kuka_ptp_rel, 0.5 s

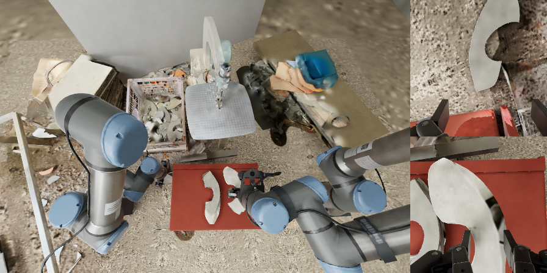R joints 19 -90 -119 -67 75 112, 50 -89 421, 28 -1 -96, -4 -100 0, 39. L joints -122 -131 -155 16 90 -111, 163 294 129, 0 1 -100, 98 -19 0, 88. Camera -2 76 1144, 38 -3 -93, -4 -100 2

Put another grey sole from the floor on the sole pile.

R: PTP_REL {A1 -2.69, A2 -12.51, A3 8.83, A4 4.31, A5 -0.21, A6 -2.17}
R: GRIP(0.0)
L: PTP_REL {A1 2.64, A2 -22.59, A3 4.45, A4 18.13, A5 0.01, A6 2.56}
